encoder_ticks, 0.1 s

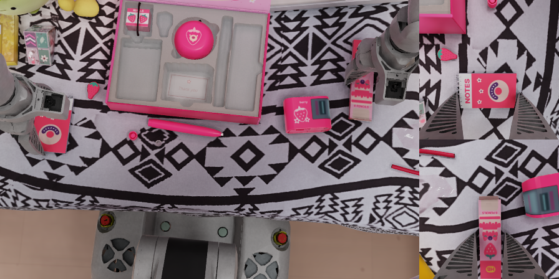R joints 32 -58 -105 -77 -45 60 41, 488 -340 21, 0 0 -100, 0 100 0, 57. L joints -42 84 128 -135 -6 50 -50, 332 322 15, 0 0 -100, -100 0 0, 119. Base. Camera 130 -47 1084, 18 2 -98, 10 -100 0
2409,1393,858,1167,1537,2731,2511,57,1574,3001,3501,517,1984,2612,1478,119,0,0,2048

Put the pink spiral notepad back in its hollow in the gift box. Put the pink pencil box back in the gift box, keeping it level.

2409,1398,857,1179,1537,2738,2509,44,1573,2998,3500,519,1984,2612,1473,79,0,0,2048
